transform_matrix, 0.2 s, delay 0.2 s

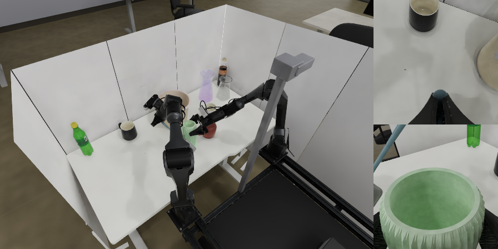R 288 67 192, 24 93 -28, 95 -28 -12, 72. L 351 206 296, 56 6 -83, 34 -93 16, 2. Camera -351 527 1049, 57 -39 -72, -57 -82 0
right matrix: 0.194 0.951 0.239 0.288 0.236 -0.282 0.930 0.067 0.952 -0.124 -0.279 0.192; gripper: 0.072
left matrix: 0.756 0.341 0.559 0.351 0.373 -0.926 0.061 0.206 0.538 0.162 -0.827 0.296; gripper: 0.002

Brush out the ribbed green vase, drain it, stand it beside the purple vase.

right matrix: 0.227 0.968 0.110 0.286 0.237 -0.165 0.958 0.055 0.945 -0.191 -0.266 0.195; gripper: 0.032
left matrix: 0.698 0.227 0.679 0.360 0.291 -0.957 0.021 0.186 0.655 0.182 -0.734 0.354; gripper: 0.000
